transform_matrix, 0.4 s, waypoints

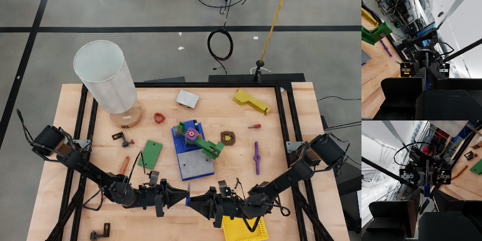R -190 -7 221, 11 99 7, 51 0 -86, 26. L -166 11 235, 9 -99 6, -49 0 87, 4. Camera -271 15 1049, 40 1 -92, 1 -100 -1
right matrix: 0.853 0.509 0.114 -0.190 -0.133 0.002 0.991 -0.007 0.504 -0.861 0.069 0.221; gripper: 0.026
left matrix: 0.865 -0.492 0.095 -0.166 0.110 0.002 -0.994 0.011 0.489 0.870 0.057 0.235; gripper: 0.004

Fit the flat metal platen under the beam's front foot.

right matrix: 0.856 0.504 0.114 -0.189 -0.135 0.005 0.991 -0.005 0.498 -0.864 0.072 0.222; gripper: 0.021
left gripper: 0.000
